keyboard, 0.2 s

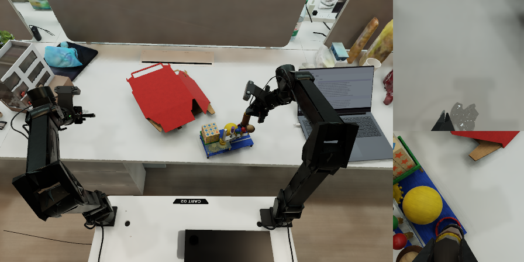R 215 720 538, -55 81 18, 31 0 95, 22. L -417 707 506, 1 77 64, 100 0 -1, 0. Camera 869, 1 85 53, 100 -2 0

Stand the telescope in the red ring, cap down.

R> a2 f4 s4 x13
